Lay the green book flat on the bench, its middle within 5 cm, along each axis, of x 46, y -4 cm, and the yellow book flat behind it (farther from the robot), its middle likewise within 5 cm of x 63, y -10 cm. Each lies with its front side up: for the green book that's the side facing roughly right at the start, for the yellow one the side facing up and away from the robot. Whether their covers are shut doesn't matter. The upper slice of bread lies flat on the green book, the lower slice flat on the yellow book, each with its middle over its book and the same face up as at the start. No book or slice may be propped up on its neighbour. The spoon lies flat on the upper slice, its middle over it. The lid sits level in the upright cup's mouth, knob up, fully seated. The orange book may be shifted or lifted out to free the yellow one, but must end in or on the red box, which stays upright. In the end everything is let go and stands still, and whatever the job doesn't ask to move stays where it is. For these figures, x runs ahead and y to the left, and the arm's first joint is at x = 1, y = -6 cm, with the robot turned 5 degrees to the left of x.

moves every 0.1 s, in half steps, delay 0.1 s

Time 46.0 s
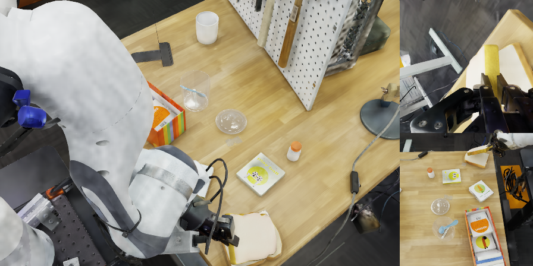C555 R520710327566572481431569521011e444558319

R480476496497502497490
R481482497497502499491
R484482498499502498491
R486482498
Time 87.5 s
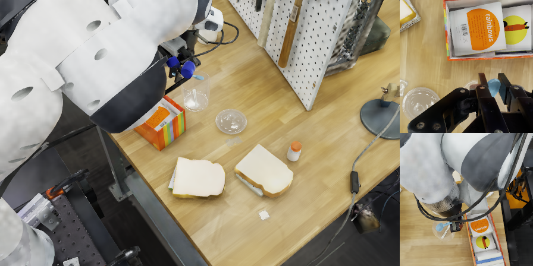C555 R483695435485599491432496574019e465579337

R468480444510498478490
R481490463502498486490
R489492485501500493490
R492490497
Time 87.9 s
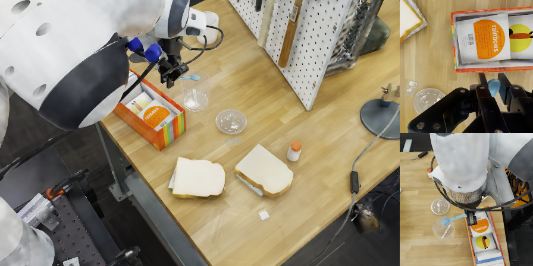C555 R480693428493600494432500573019e458569331

R495488502
R496490502
R498492501
R498496501
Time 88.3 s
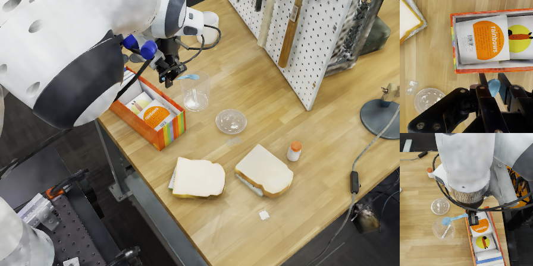C555 R479692428494600495432500573019e457568330

hold
hold
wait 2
R506502473503512492490
R509502448504526485490
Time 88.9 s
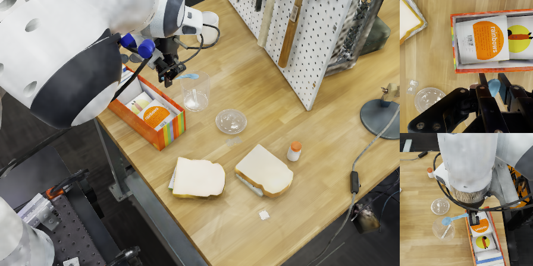C555 R479692428495600496433500574019e455566329

R513504422505536478490
R515502403506542473490
R515506397505544472490
R516508394504544470490
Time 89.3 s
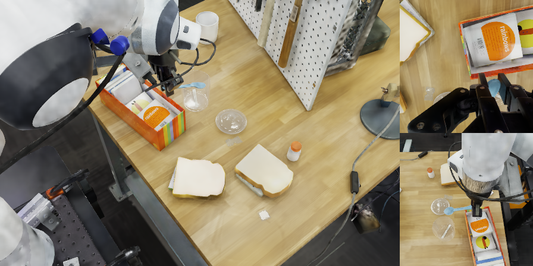C555 R481693417503600501449501586019e447560326

R517518396503544468490
R518526400503544468490
R514518430502532475490
R516524438503530477490
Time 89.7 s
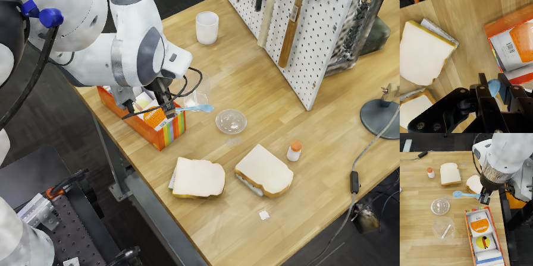C555 R482698402516599501469504595019e436554327

R518530443505532478490
R516530458505528482490
R513542455506528484490
R513550455508530483490
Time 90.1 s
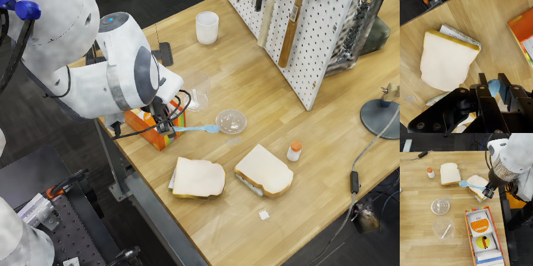C555 R484703393526596499483506598019e433554329

R511552462509528485490
R506564460509530487490
R508570464508530490490
R510570465507528490490
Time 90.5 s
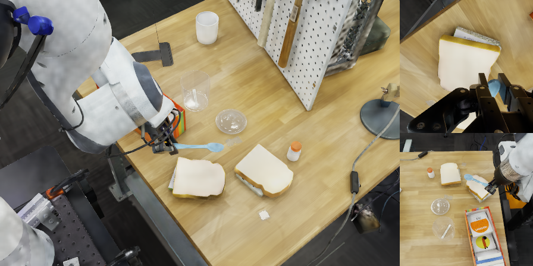C555 R485709384535594499498502600019e437555328

R511560475504522494490
R512556488502516495490
R514550496500512496490
R516548502499510494490
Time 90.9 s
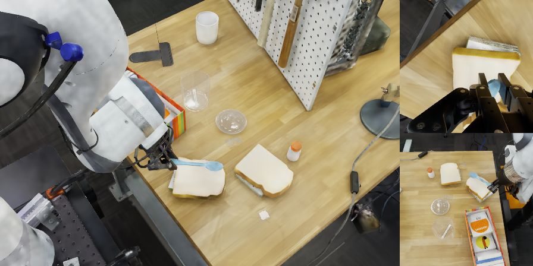C555 R485716378538593497508500600019e444558327

R518546505500508496490
R517540508500506496490
R518538511
R517538512
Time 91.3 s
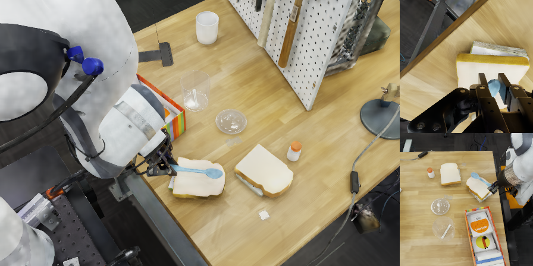C555 R485719377539592496511499599019e448561327

R517538514
R516538515
R516536515
R515530513
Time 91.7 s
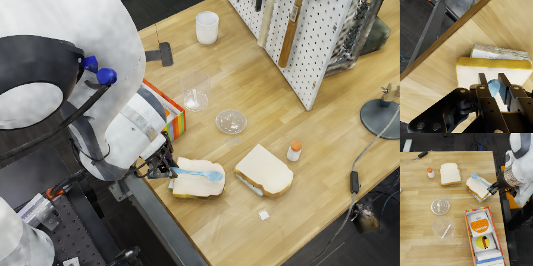C555 R485722377539592496512499599019e450562327

R515526513
R515522513497500499522
R517520512497500499522
R517518512497498499522
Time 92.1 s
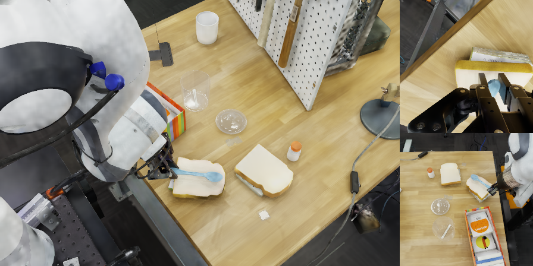C555 R486723377539592496512499599027e453564327

R511518510497498499513
R506514508500498500505
R502510504
hold
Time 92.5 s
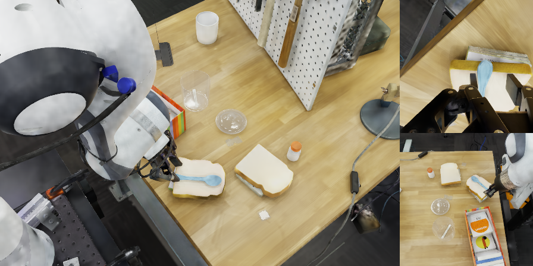C555 R487725379540592496511500599041e455566328

hold
R501494497
R501494497
R501494497
R501494497
R501494497
R501494497
R501494497
R501494497
R501494497
R499494498
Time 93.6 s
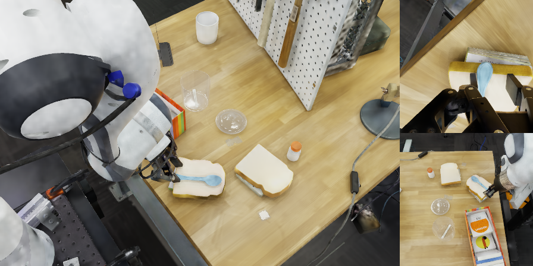C555 R487726379540592496511500599041e456566327

R497496499
R496496500
R494498501
R494498501
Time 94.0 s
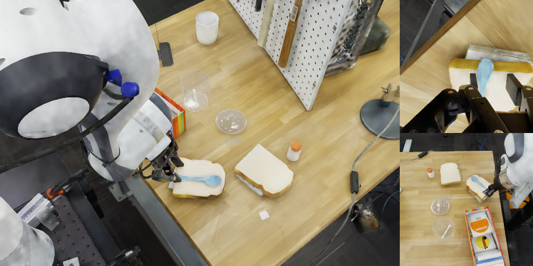C555 R488725379540592496511500599041e455566327

R494500501
R496500500
hold
hold
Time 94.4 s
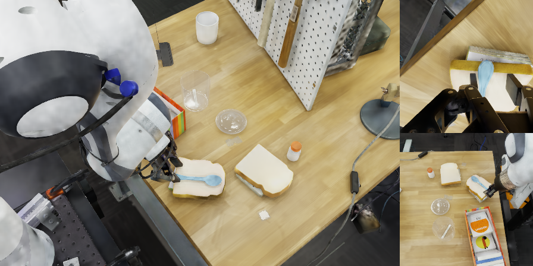C555 R487725378540592496511500599041e455566327

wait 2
R498464510501502502500
R497430519500504504500
R519426537500506509500
R541434552500508509500
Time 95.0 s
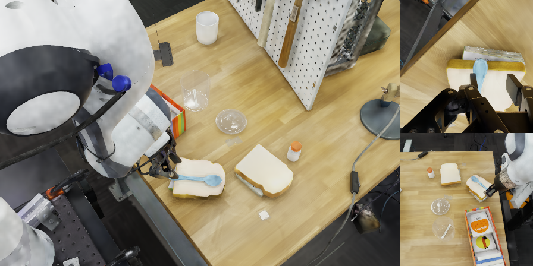C555 R487720382536593496514498599041e452563327

R556454560500508511500
R549476555501506513500
R551492560503506516506
R553502568505508520506
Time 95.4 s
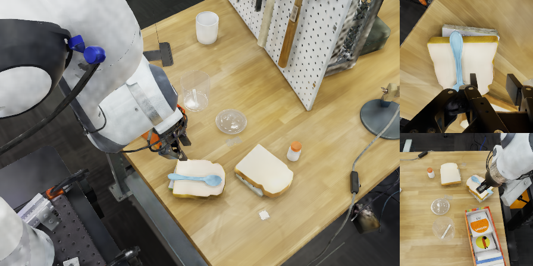C555 R494712389534594495519498598042e447561328

R558508579504510524505
R548516568504508523500
R550526567502508523500
R551536569500510524500
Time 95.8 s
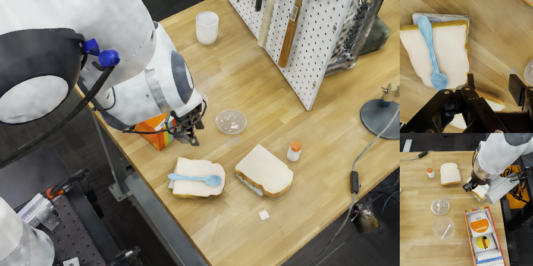C555 R502709398527596498524496597047e452564328

R554538576501512526500
R546538567500508524500
R545546570501508526506
R544552572499510527506
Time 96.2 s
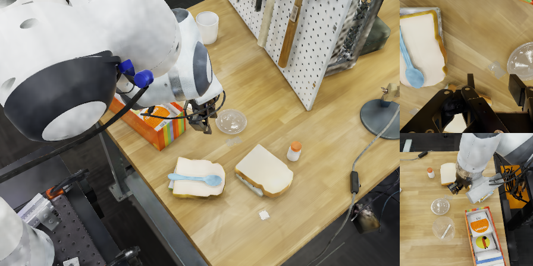C555 R510709407521598499530494595048e459570328

R547556575499510527505
R539554566498508525500
R532558560496508526500
R525558550495506524500
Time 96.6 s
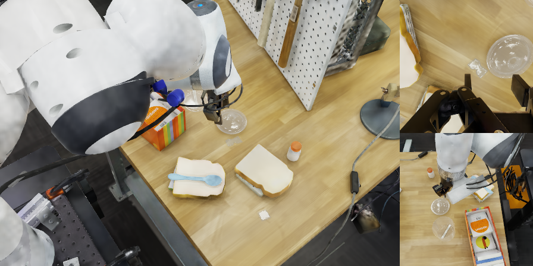C555 R518711417514599501535494593053e467578330

R522556545495506524500
R517554538496504521500
R511552530496504520500
R504550524495502518500
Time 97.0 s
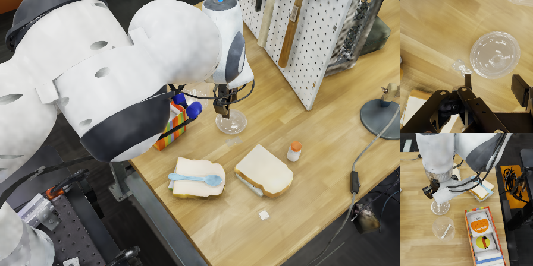C555 R523713423509600502539494592053e471584332

R499548518493502519500
R498546514493500519500
R498546514492500517500
R497546512492500517500
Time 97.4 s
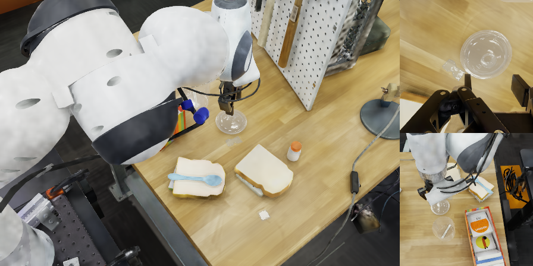C555 R525713426507600503541494591053e473588334

R492546510492500517500
R487546506494500516500
R485544500493498514500
R482544495493498514500
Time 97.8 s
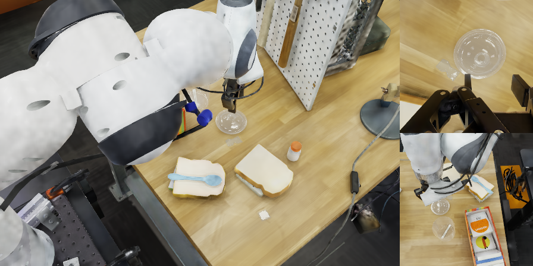C555 R527714428506600503542494591053e474590335

R482542495492498512500
R482542495492498512500
R485538496492498512500
R490528498495498509500
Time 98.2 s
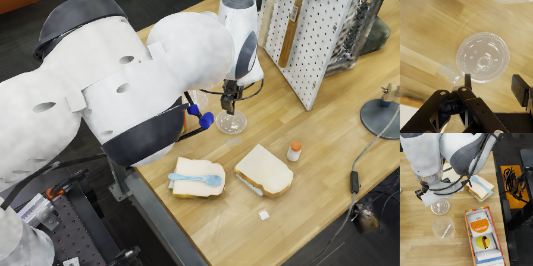C555 R525717427502600501541498591053e475592335

R497516499
R504506498
R505498496
R503494497
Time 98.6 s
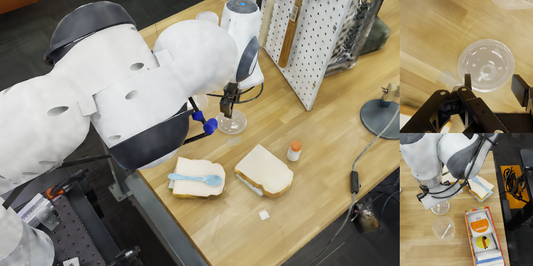C555 R524720428499600500541500591053e476595336

R500494496
R498494496
R498494495
R498494495
R499494494
R499494494
R498494495
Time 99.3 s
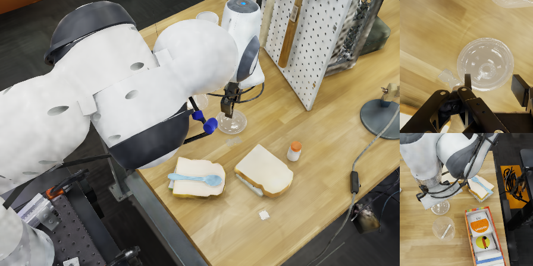C555 R525720428499600500541500591053e476595336

R498496495
R496498495
R496500495
R497502497
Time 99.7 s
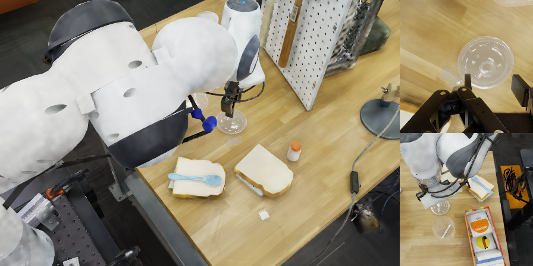C555 R525719427500600500541500591053e476594336

hold
hold
hold
hold
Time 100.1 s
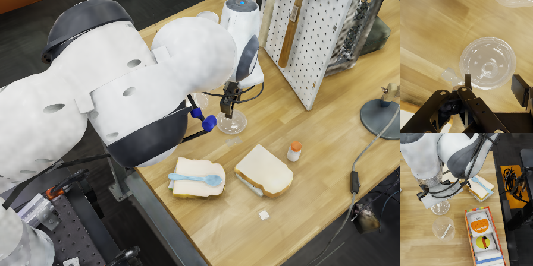C555 R524719427500600499540501592053e476594337

hold
R500518504
R501532506
R501536506
R501540513504502498494
R503542516504502500494
R505542520506502499494
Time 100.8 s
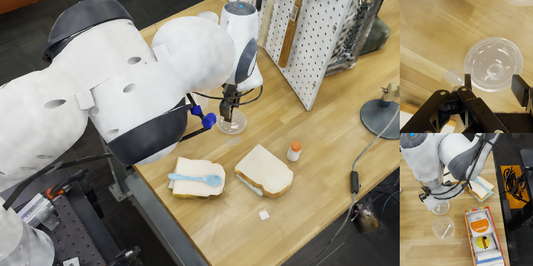C555 R524723425500600497540503592049e476595338

R507540521506502499500
R510538522508502499500
R511538524508502499500
R513536523507502497500
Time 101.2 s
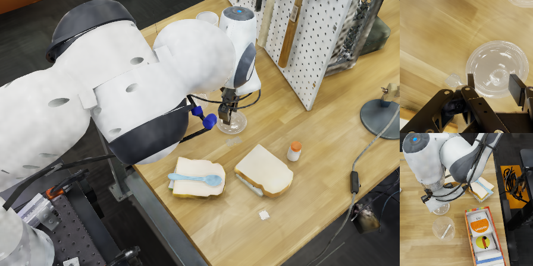C555 R523726425499600497540503592047e476596338

R513536523505502498500
R513534525505500498500
R513530525505500498500
R513526525507500497500
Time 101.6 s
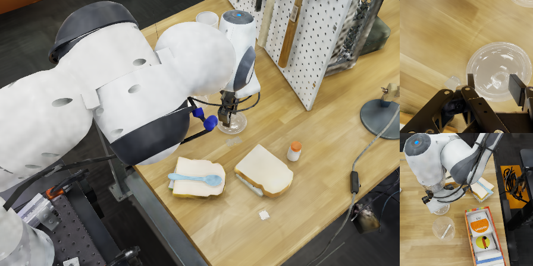C555 R523728425499600497540503592047e477597339

R513522523508502499500
R513522523508502499500
R512522521506502499500
R512522521506502499500
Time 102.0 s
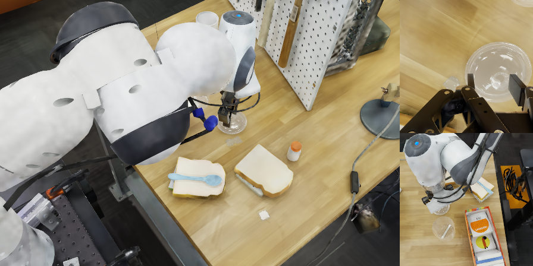C555 R523728425500600497540502592047e477598339

R509520520506502499460
R506514517504500500460
R503506512503500501460
R501498506502500499466
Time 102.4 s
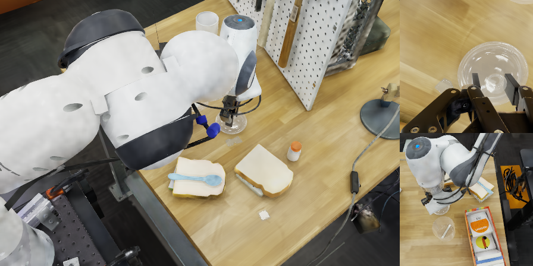C555 R525731428500600500541500591026e478600339

R496496500500500500474
R493498499498500501480
R493498499498500501480
R493498499498500501480
R493498499
R493498499
R493498499
R492498497
R494498496
R494498496
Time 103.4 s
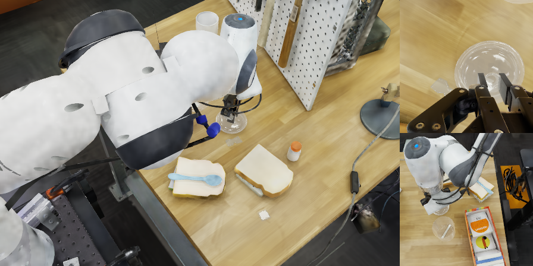C555 R525730428501600500541500591021e478601340

R494498496
R494498496
R496498495
R496498495
R496498495
R498498495
R498498495
R498498495
R498498496
R500498496
R500498496
R500498496
R500498496
R500498496
R500498496
R500498496
R500498496
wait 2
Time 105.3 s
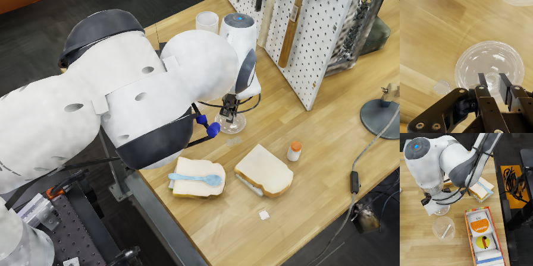C555 R524730428500600500541500591021e478600339

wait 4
R501466502
R501432502
R501386502
R501350502
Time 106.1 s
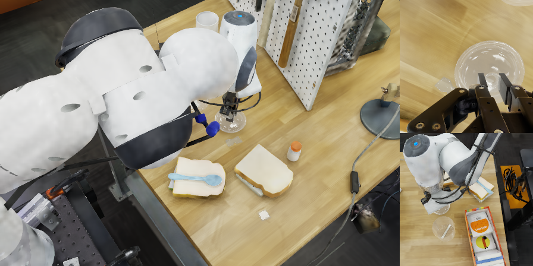C555 R524725428500600500542500591021e476596338

R492338506498498496490
R482338508498496495490
R459388525494496487490
R441434540492496482490
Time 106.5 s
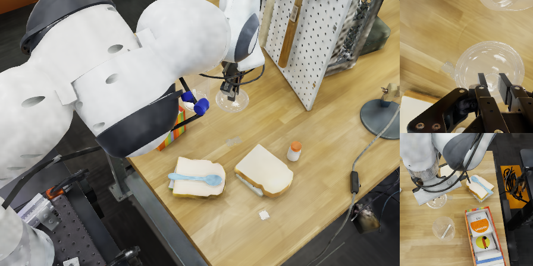C555 R523702430502600499541500591021e471586337

R445474538493498484490
R444496547492500482490
R459502545493500479490
R470502544492502477490
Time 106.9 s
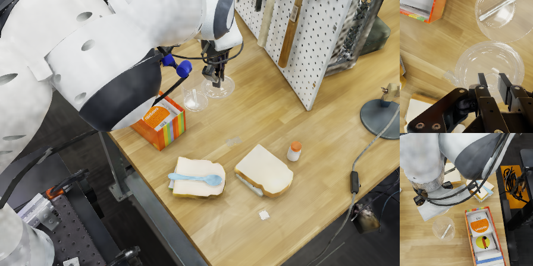C555 R512700436509599495540501592021e466580341

R486498533495502480490
R492494530496502482490
R497492528497500484490
R496492526498500486490
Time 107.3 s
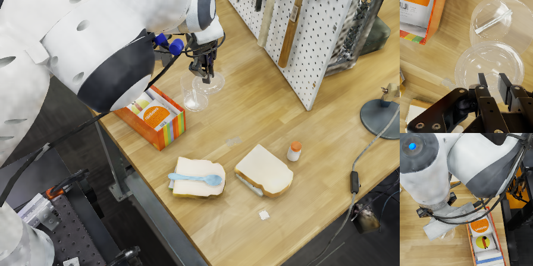C555 R507701440515599492540501591021e463580346

R496494526496500486490
R498494525497500488490
R500494524499500487490
R503492525499500487490
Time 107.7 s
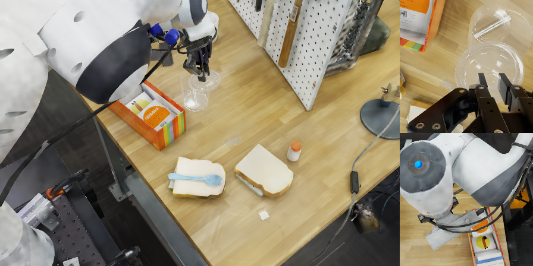C555 R504702442518598490540502592021e462579349

R503492525499500487490
R504492524500500489490
R508492523500500491490
R511490519501500493490
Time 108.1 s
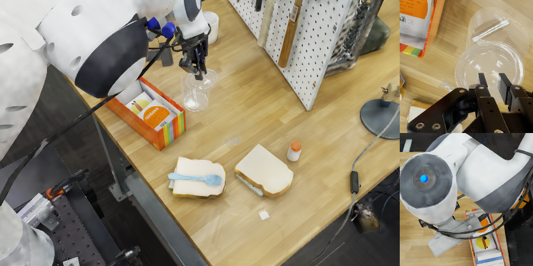C555 R502702444521597489540502592021e461579350

R516490517501502493490
R516490517501502493490
R516492517501500493490
R515492518501500493490
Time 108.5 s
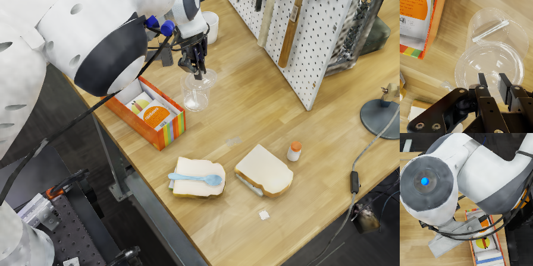C555 R502702444522597489541501591021e460579351

R512492517
R508494514
R506498508
R503500503
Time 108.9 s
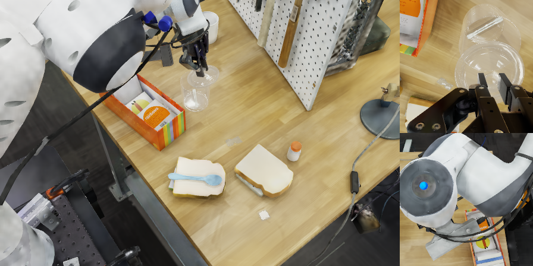C555 R504700446524596489541500591021e459579352

hold
R501504497
R499504498
hold
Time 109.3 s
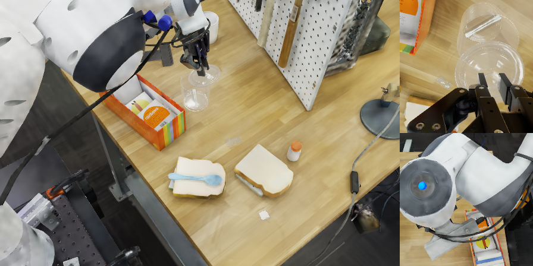C555 R504700446524596489541500591021e459579352

hold
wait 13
R490504507
R481508511
R473512514
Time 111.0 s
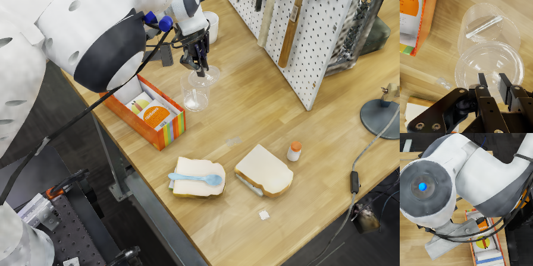C555 R503701446524596489541500591021e460580353

R470516516
R473518514
R479520512
R482516508501502502490
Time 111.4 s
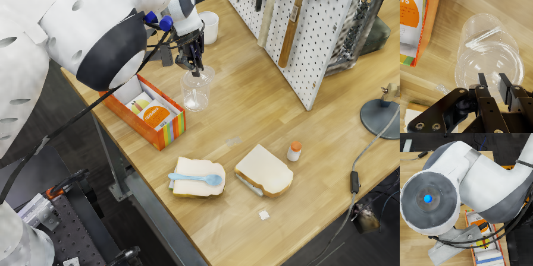C555 R499703448524597489540500592021e460581354

R482512508502502505490
R486510508508502514490
R486510508513502523490
R489508509512500521490
